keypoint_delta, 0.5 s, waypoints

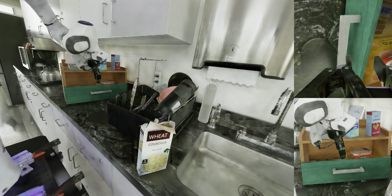R -331 171 810, -6 89 45, -60 -39 70, 40. Camera 352, 3 32 95, 100 -9 0

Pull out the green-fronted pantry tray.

R475575504519506472512517483
